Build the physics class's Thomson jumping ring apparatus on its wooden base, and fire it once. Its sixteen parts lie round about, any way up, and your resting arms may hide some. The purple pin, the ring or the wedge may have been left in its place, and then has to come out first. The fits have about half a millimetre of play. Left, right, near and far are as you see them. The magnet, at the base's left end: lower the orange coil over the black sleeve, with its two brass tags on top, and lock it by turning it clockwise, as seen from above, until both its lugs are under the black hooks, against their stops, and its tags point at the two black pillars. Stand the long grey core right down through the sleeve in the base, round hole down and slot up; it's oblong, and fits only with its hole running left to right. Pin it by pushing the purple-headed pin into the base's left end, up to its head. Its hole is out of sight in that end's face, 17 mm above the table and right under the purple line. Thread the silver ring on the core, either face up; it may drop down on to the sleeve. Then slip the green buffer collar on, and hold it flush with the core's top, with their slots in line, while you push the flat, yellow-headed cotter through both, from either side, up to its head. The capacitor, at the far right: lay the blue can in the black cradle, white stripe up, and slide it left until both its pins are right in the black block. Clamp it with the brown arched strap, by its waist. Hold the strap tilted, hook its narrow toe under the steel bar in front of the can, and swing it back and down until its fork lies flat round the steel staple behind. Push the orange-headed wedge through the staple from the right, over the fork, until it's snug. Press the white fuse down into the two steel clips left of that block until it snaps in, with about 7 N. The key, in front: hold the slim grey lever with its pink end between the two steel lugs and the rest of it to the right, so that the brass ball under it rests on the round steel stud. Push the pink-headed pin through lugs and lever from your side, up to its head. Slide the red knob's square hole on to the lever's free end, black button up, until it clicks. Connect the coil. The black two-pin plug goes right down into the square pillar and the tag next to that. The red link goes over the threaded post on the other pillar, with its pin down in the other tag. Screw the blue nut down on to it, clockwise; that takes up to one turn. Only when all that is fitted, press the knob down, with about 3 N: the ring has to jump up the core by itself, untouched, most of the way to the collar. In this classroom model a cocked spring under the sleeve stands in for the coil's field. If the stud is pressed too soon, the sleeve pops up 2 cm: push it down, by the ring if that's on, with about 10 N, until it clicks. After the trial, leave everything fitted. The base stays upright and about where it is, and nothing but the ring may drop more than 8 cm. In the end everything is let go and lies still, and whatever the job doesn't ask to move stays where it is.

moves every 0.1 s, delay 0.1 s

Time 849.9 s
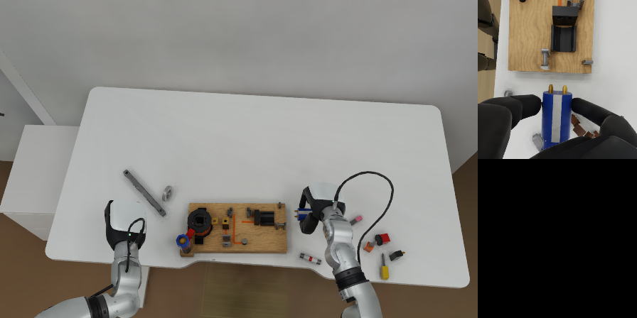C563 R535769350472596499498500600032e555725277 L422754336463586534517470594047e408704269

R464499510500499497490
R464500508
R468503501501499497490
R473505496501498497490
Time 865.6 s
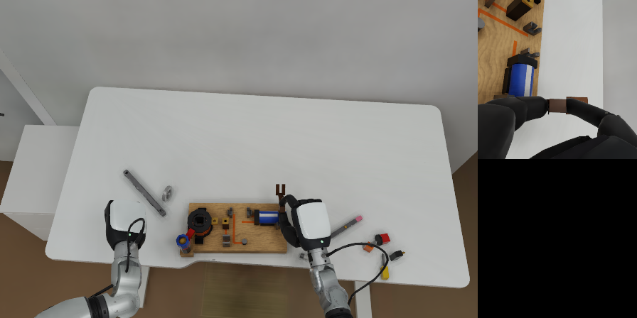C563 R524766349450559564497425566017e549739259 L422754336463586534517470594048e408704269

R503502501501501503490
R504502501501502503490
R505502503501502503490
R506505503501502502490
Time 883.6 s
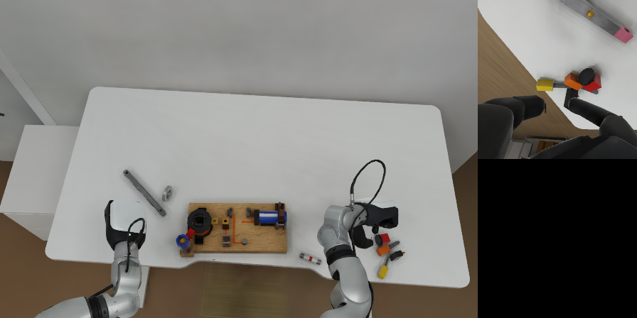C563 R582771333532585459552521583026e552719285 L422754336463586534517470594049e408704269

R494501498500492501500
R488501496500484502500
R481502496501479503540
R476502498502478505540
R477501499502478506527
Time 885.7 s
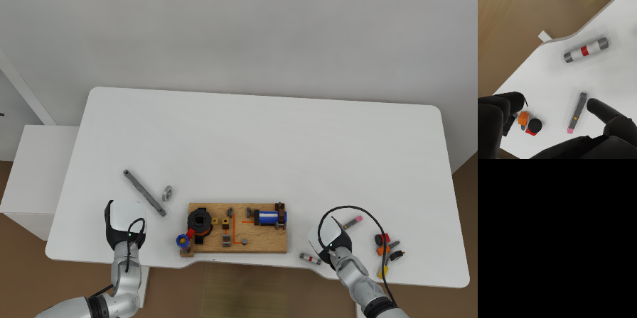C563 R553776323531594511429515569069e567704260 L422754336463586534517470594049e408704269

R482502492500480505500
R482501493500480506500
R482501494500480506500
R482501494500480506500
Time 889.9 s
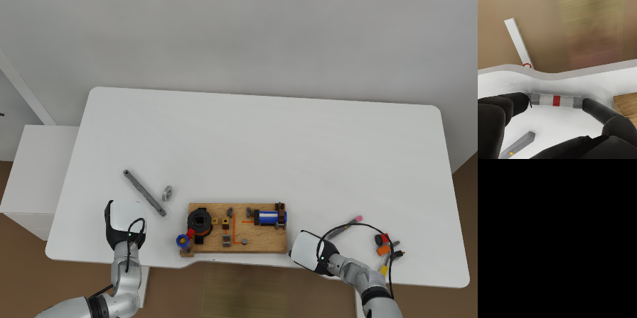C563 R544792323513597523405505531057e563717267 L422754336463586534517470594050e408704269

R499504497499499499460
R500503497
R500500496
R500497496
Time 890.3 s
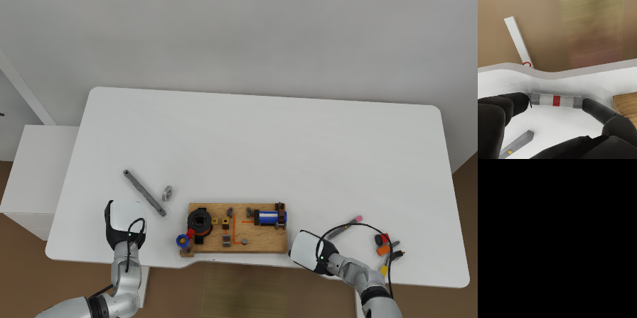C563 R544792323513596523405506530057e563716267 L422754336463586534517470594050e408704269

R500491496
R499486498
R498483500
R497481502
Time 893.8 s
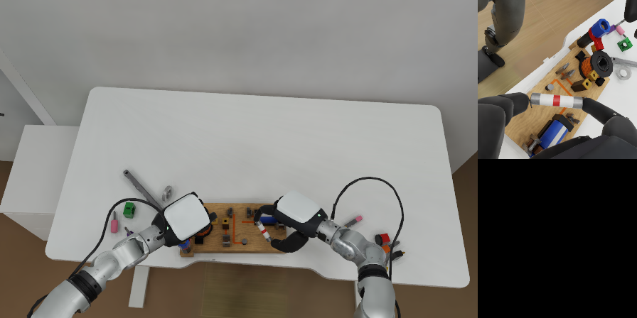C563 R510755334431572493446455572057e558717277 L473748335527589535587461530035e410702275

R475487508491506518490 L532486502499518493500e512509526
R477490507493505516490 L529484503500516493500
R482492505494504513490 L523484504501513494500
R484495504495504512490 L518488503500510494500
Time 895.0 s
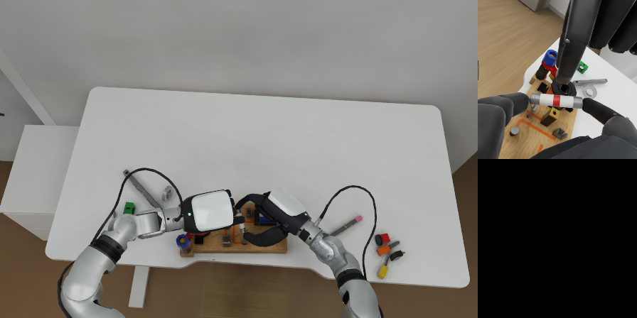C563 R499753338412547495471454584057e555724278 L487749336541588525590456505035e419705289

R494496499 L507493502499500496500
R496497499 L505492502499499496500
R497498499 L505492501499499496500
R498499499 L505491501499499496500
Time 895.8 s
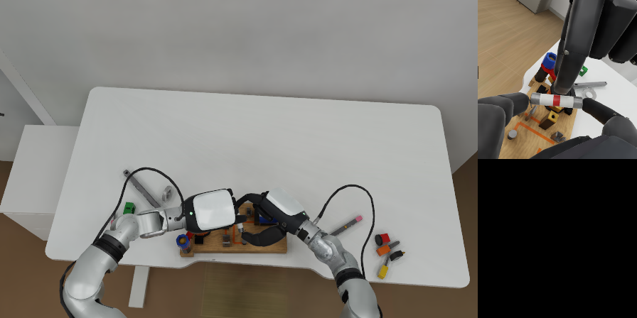C563 R497753338412546494470454583057e554724278 L488748336544587524589454506035e419706289

L502496500
L501497500
L501498500
hold
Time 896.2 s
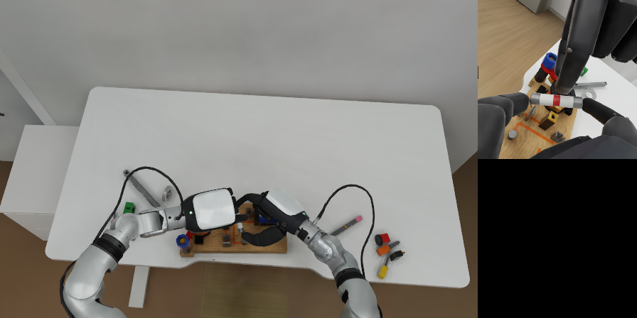C563 R497753338412546494470454583057e554724278 L488747336544586524588453506035e420706289

hold
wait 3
L504507503
L506512505500499499500
L505515507
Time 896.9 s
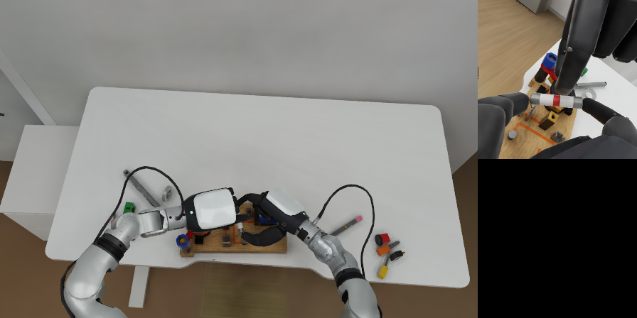C563 R497753338412546494470454583057e554724278 L490748336546586523587451505035e420706290

L501516507499498501500
L501513505
L500514504
L499515502
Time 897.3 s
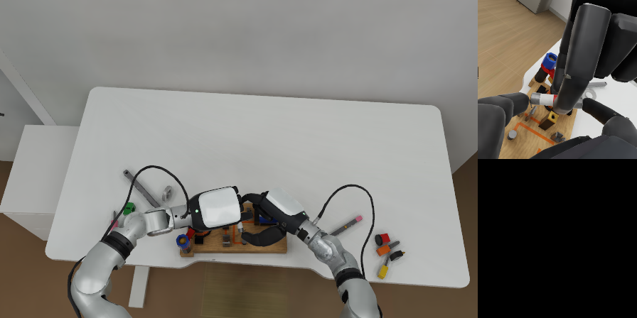C563 R497753338412546494470454583057e554724278 L492750338547585524587451506035e422708292

L500515502
L499513502
L499512501500499502493
L498512501500499502493
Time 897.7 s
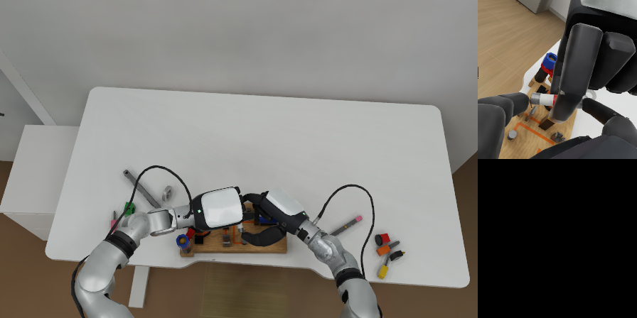C563 R497753338412546494470454583057e554724278 L493753339546585524587451507030e423709292

L498510500
L498508499
L498508499499500502474
L498508499499500502474
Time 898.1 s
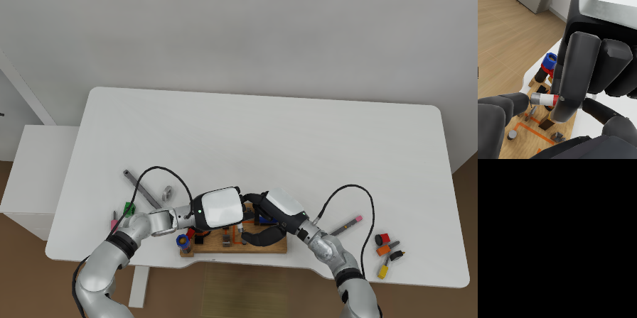C563 R497752338412546494470453583057e554724278 L493754340545586524587452507010e424710293

L499505498499500501495
L500505498499500501495
L499504498499500501495
L499504498
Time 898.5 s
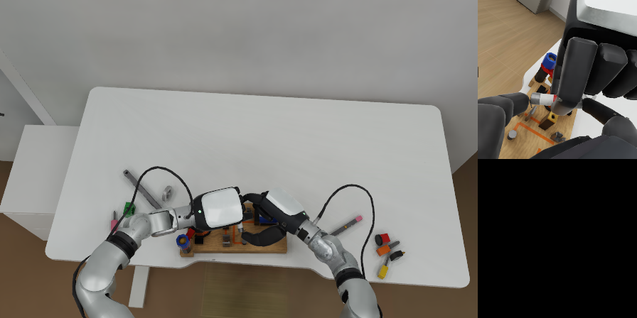C563 R497753338412547494470454583057e554724278 L493754340545586524587452507010e424710293

L499503498
L499503499
L499502499
L499502499
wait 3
R500500500500500501521
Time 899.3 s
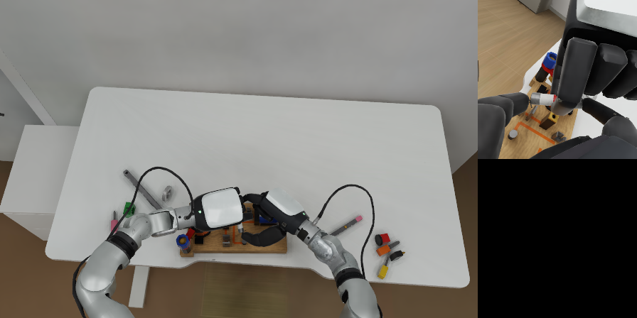C563 R497753338412547494470454583057e554724278 L493755339545586524587452507010e424710293

R500500500500500500521
R500499500500500500515
R500499500500500500506 L501498501
R509496502 L502496502
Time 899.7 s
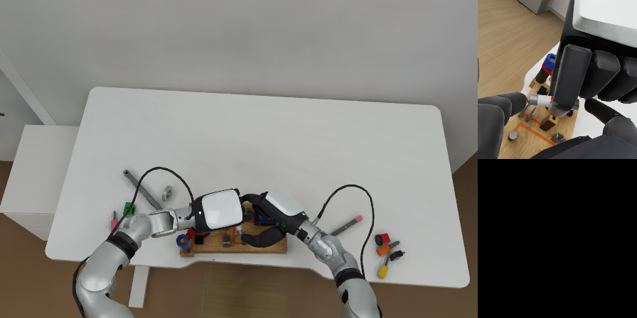C563 R497752338412546493469453583064e555724278 L492756339544587523588453508010e424710293

R517493503 L502496502
R523490503 L501496502
R524489503 L501496502
R526494501501505493500 L500501505498493499495
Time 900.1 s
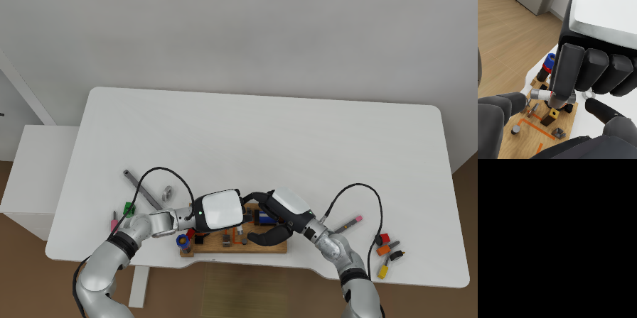C563 R503750338411546493469454583065e557721276 L493756339544587523588453507010e423711292

R527499499502508486500 L499506508494486499495
R525504496502510482500 L501507509491481498495
R521507495501510482500 L502506510491480498495
R522507496501510481500 L501506510491480498495
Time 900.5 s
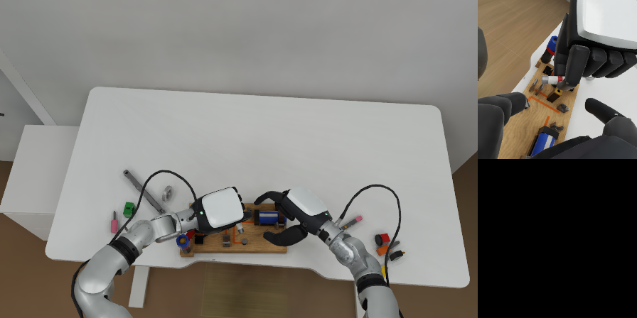C563 R513749337421561504471457585065e562713270 L492759341540589523585454528010e422712291

R523506497502511481500 L500507510491480498495
R524506497502511481500 L499507510491480498495
R525507497502511481500 L499508510491480499495
R527507498502511480500 L500508509491480499495
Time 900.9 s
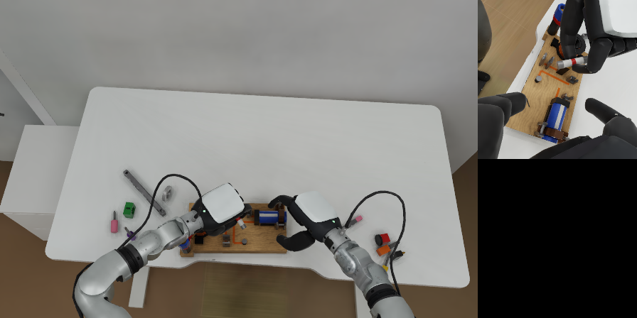C563 R521749335437576514472461588065e566703264 L492763344536591522574458552010e423715291

R528507498502512480500 L500508509491480499495
R530507499503512479500 L499508510492480499495
R531507499503512479500 L499508510492480500495
R532507498503512478500 L498508511492480500495
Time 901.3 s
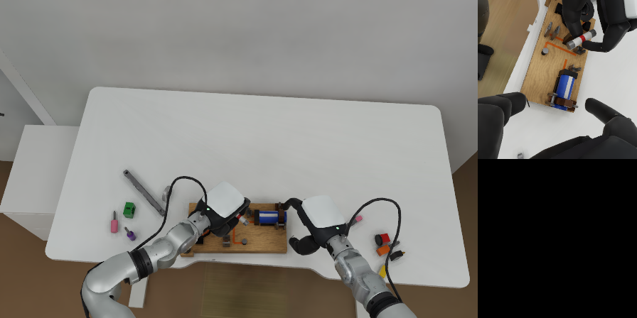C563 R530750334460589524477465591065e566695260 L492768346531593518556467576010e427718293

R533506498503512478500 L497508511492480500495
R534506498503512478500 L496508511492481500495
R536505499503512478500 L495508511492480500495
R537504498503512477500 L495508512492480500495e521511506
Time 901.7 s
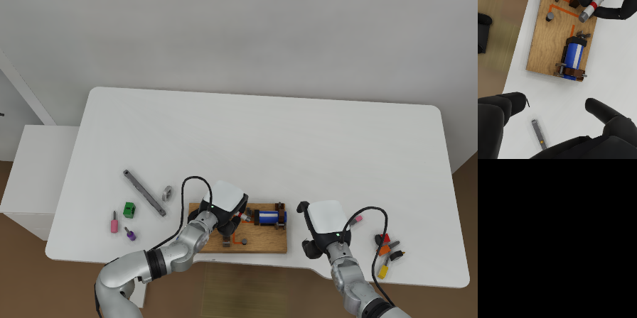C563 R537752332480594529481468593065e565692259 L493771348529595514539475589010e432721295

R537503498503512477500 L495508512493479501495
R538503498503512477500 L494507514493479501495
R538502498504512477500 L493506516494479501495
R538500499504512476500 L492507515493480501495
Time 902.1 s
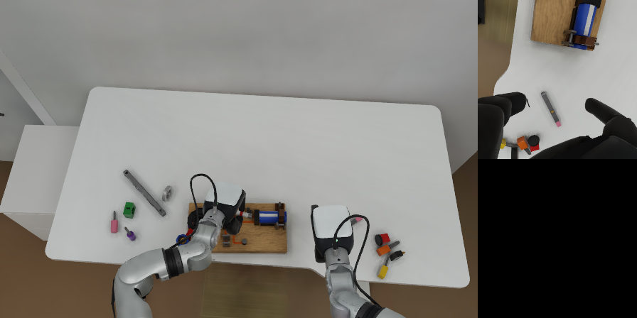C563 R546754330508595530486471595065e566696261 L493776351527596507513489599010e442724298

R536499499505512477500 L493506514494481501495
R529497500504509483500 L493502511497487502495
R527497498504508486500 L494504509499492502495
R524497498503507487500 L496504507501496502495
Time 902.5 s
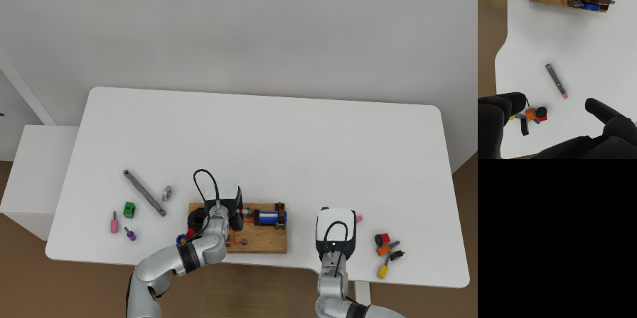C563 R553755330526592530489472595065e566701265 L492778353526597504498496600010e448725298

R520497499503506488500 L497505507502498502495
R519497499503506489500 L499504505502499502495
R517498498503505491500 L498503504502500503495
R513497499503503493500 L498504504502500503495
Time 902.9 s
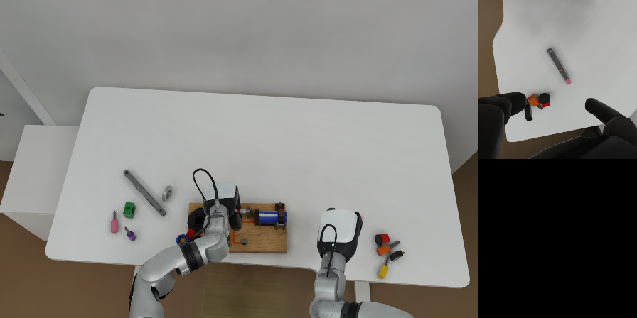C563 R557755329537588530492471595065e565704268 L492781353526597504494497600010e450726298

R510496500502502495500e502506494 L500505503502501502495
R506496501502501497500e502506492 L498507503503501502495
R503492505504499497500 L500504503503502502495
R502490506505499498500 L500501503503503503495
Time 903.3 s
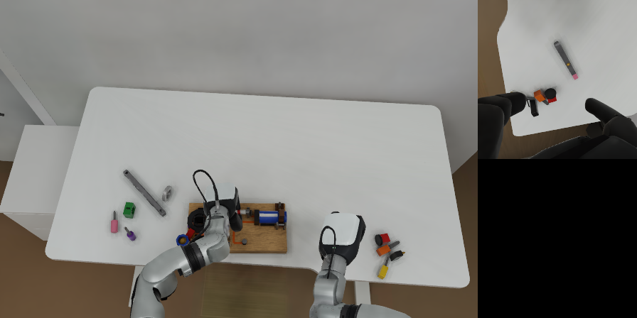C563 R558756328539588528493473596065e565705268 L492783353526596504493498600010e451727298

R503493503503500498500 L499499504503502503495
R504495502 L500499503503503503495
R503497501 L499498503503502503495
R502499499 L500498502503503503495
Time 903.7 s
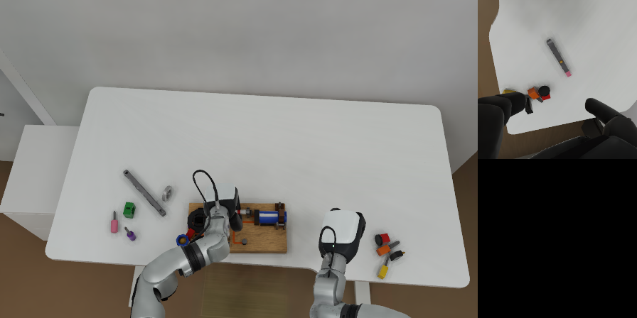C563 R559754329540586530492470595065e565705268 L492783353526597504493497600010e451727297

R501500500 L499498502503502503495
R501501499 L500498502502501502495
hold
hold
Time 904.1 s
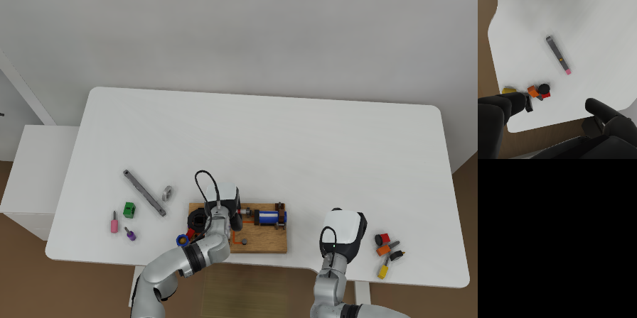C563 R559754329541586530492470595065e565705267 L492783354524597506495496600010e451728297

hold
hold
L501501501500499503495
L501503501500497506495
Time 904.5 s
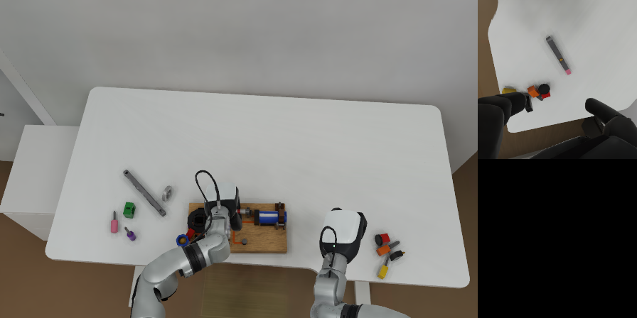C563 R559754329540586530492470595065e565705267 L492783354522597506494495600010e454727298

L499505502499496508495
L496506503499495510495
L495506502499496507495
L492506502500497504495
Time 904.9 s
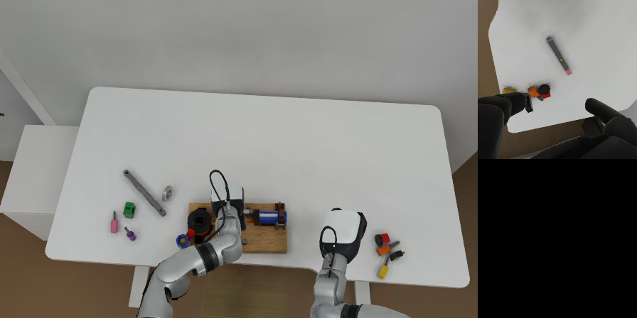C563 R559754329540586530492470595065e565705267 L495784354515599506492495600010e459726298

L494506500
L494508499
L493510497498499502495
L493512494497498501495
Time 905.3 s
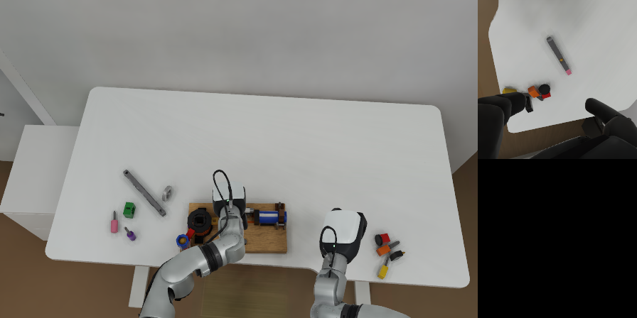C563 R559754329540586530492470595065e565705267 L495784355515599507493494600010e460726297

L493514491496498501495
L493516489495498501495
L492518487493498501495
L492519486492498501495
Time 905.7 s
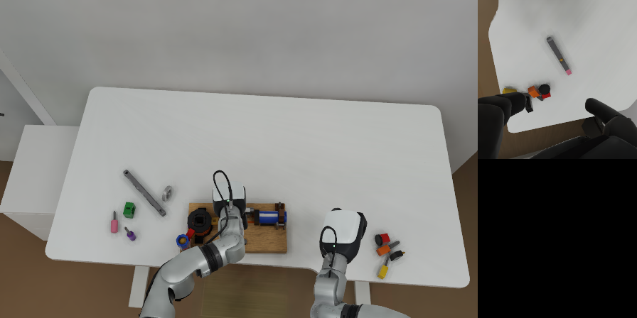C563 R559754329540586530492470595065e565705267 L495784355515599508493493599010e460726297

L492520486492498501495
L492520487493498501495
L494519488494498501495
L494519488494498501496
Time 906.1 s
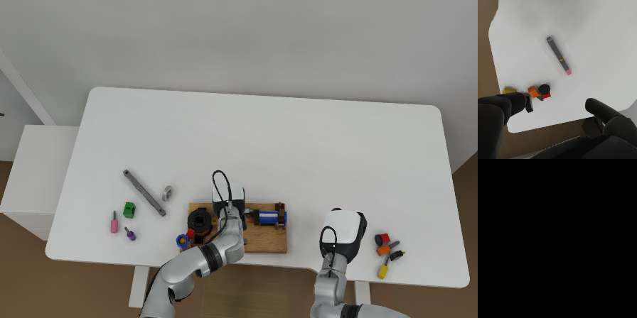C563 R559754329540586530492470595065e565705267 L494786355515599506493495600009e460727297

L493519488494497501496
L494520487494498501496
L493519488494498501497
L496513494
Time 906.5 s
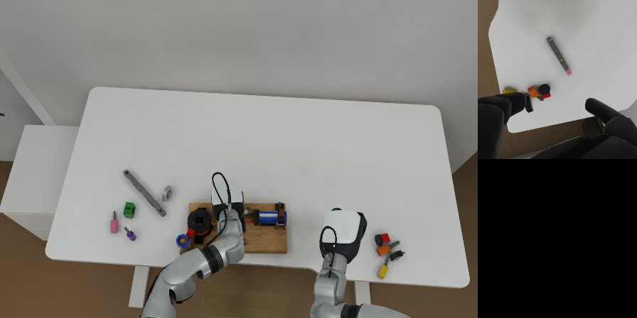C563 R559754329540586530492470595065e565705267 L493789353514599503491498600000e461728296

L497508497499500501500
L498504499500500501500
L498504499
L498501501501500501500
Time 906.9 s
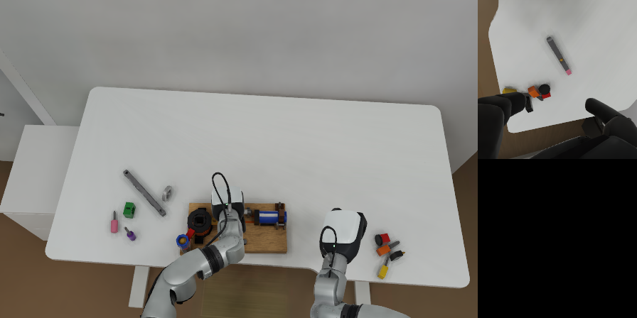C563 R559754329540586530492470595065e565705267 L493789353514599504491497600000e461728296

L497498504502500501500
L499498503
L499499501
hold
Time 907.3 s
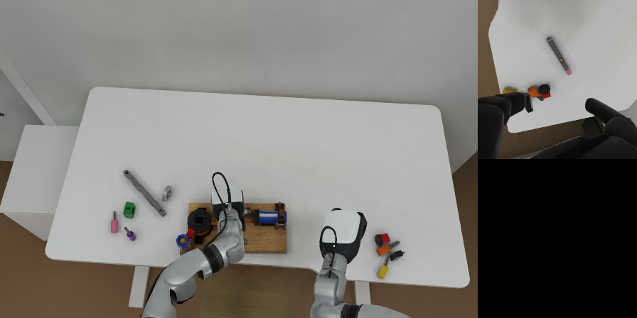C563 R559754329540586530492470595065e565705267 L493789354514599505491496600000e461728296

hold
hold
hold
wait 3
L500500501500500500526
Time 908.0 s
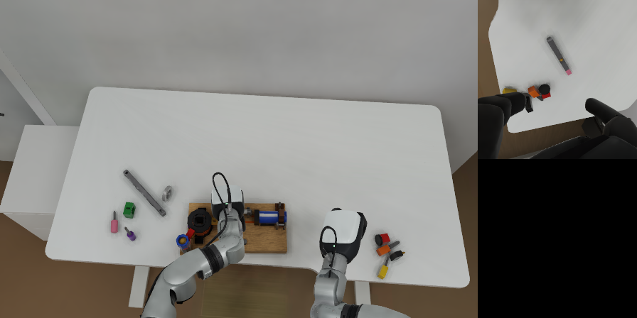C563 R559754329540586530492470595065e565705267 L493789354513599505491496600003e461728296

L501500500500500500526
L500500500500500500516
L500503497498500500505
L501503496
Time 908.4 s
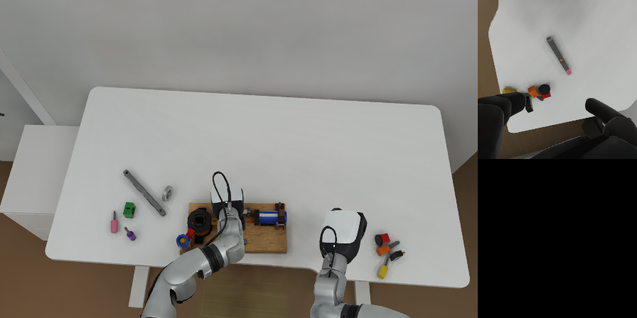C563 R559754329540586530492470595065e565705267 L493788355513599507491494599018e461727296

L500503497
L501503497
L499503497
L500503497
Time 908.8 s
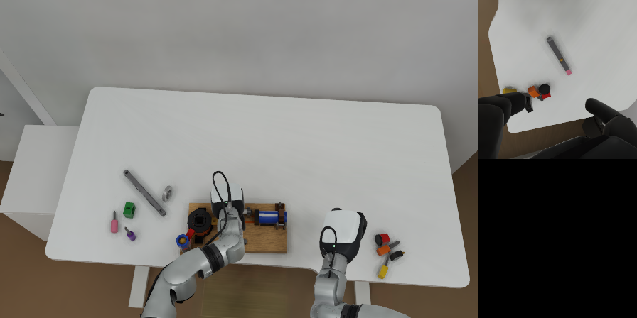C563 R559754329540586530492470595065e565705267 L493788355513599507491494599018e461727296

L501502497
L500502497
L500502497
L501500498499500500508
L500499498500500500508
L499497499500500500506
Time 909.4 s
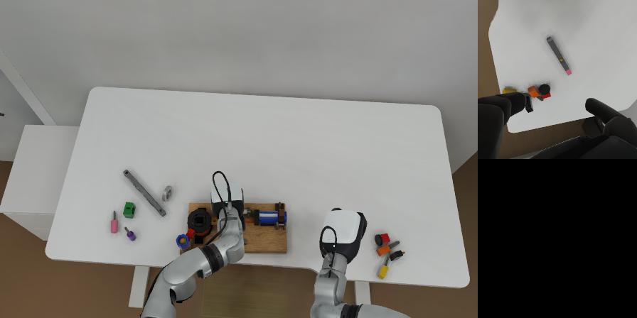C563 R559754329540586530492470595065e565705267 L493787355512599506492495600022e461727297

L502496498
L500493500
L500489502
L500486503
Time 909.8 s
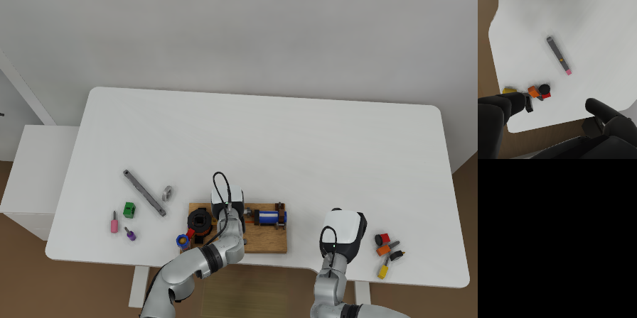C563 R559754329540586530492470595065e565705267 L493787353513599503492498600023e460727297

L500483507504500500500
L500480508505500500500
L500479508504500500500
L501483508504500500500
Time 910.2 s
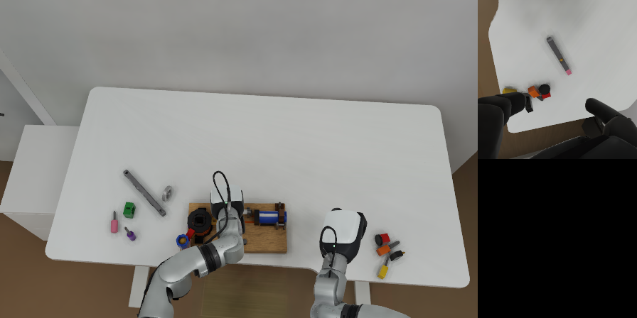C563 R559754329540586530492470595066e565705267 L492783352512599503492498600023e459725298

L500488508504499500500
L500490508504499500500
L501490508504500500500
L501491508504500500500
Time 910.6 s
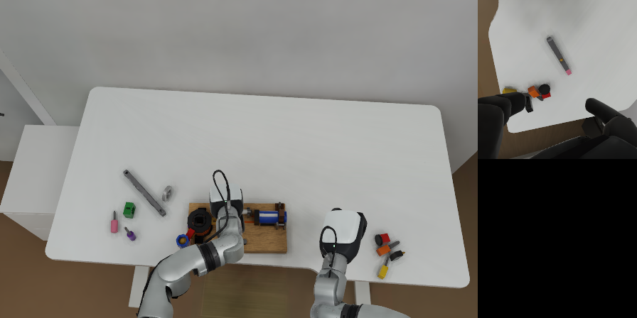C563 R559754329540586530492470595066e565705267 L492783353512599503491498600023e459724298

L501491508504500500500
L501492507503500500500
L501494505
L500497503
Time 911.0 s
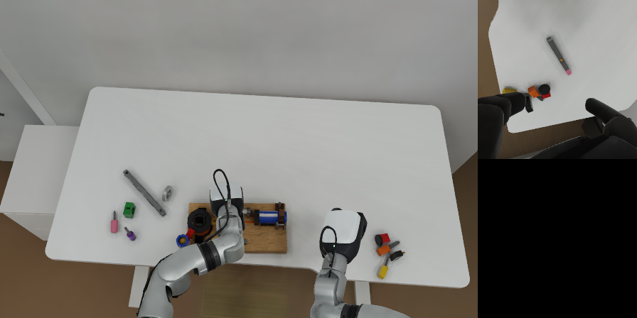C563 R559754329540586530492470595066e565705267 L493781354512599505491496600023e459724298

L500499502
hold
hold
hold
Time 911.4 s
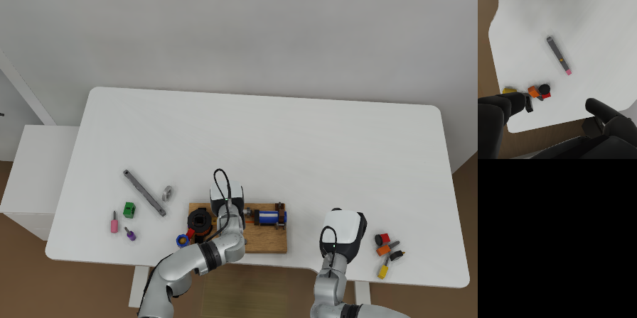C563 R559754329540586530492470595066e565705267 L492781354512599506491495599023e459724298

hold
L500499500501500500472
L500499500501500500472
hold
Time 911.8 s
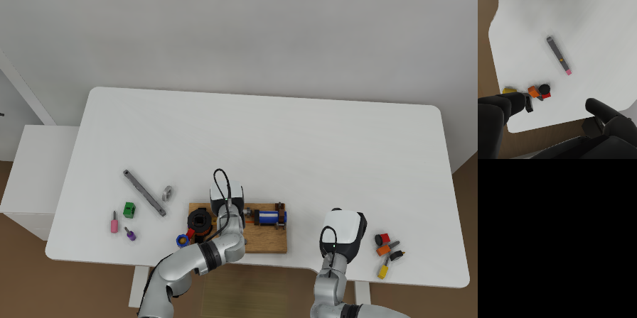C563 R559754329540586530492470595066e565705267 L493780354512599507491494599000e459724298

hold
L499502499
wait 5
L500502500
L500504500
L499506500
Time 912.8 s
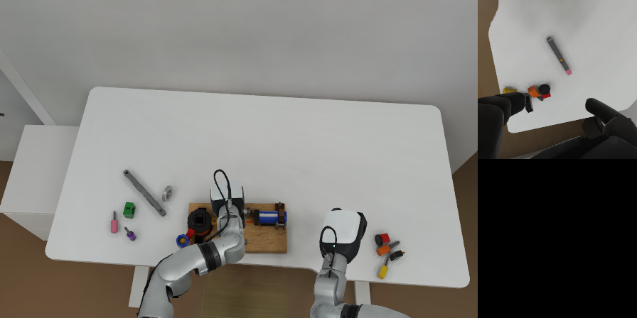C563 R559754329540586530492470595066e565705267 L492781354512599507491494599000e459724298

L500507500
L501507500
L501506501
L502507500
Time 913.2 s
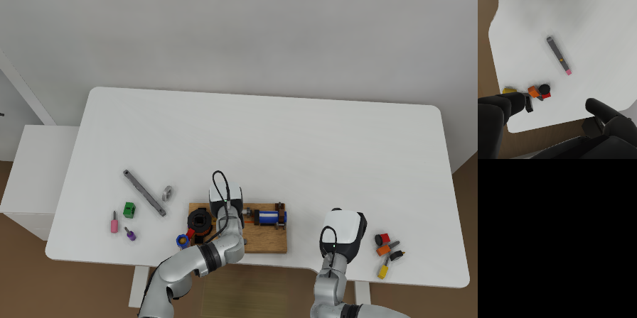C563 R559754329540586530492470595066e565705267 L492784354512599507490494599000e459725298

L501507500
L501507499
L500500500500500500500
L500500500
